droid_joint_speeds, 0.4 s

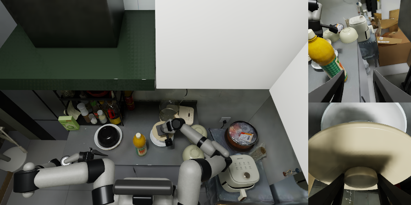R joints -33 40 -46 -108 -85 -52 -53, 455 -78 135, 36 10 -93, -27 96 -1, 44. L joints -6 117 -51 -116 42 -73 -52, 206 243 280, 0 -96 -29, -98 6 -20, 39. Camera -108 -43 1290, 56 2 -83, 1 -100 -2

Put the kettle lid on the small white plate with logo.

[0.09, -0.07, 0.00, 0.11, -0.25, -0.01, 0.17, 0.59, 0.00, 0.00, 0.00, 0.00, 0.00, 0.00, 0.00, 0.55]
